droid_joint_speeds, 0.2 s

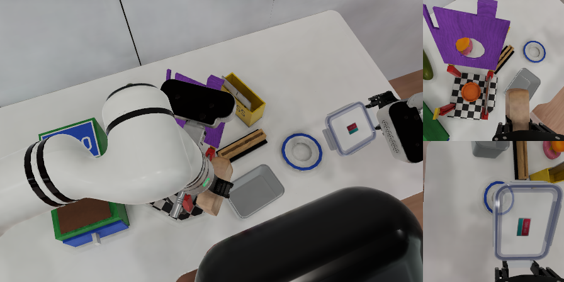R joints 25 34 -157 -119 -142 -33 160, 288 -400 145, 40 -7 -91, 92 7 40, 45. L joints -72 -95 122 107 108 93 -232, 252 -2 212, 8 -21 -97, -67 -74 11, 28. Camera 99 56 767, 38 -15 -91, -36 -93 0

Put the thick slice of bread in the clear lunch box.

[0.00, 0.00, 0.00, 0.00, 0.00, 0.00, 0.00, 1.00, -0.40, -0.49, 0.25, -0.66, 0.13, -0.15, 1.01, 0.58]
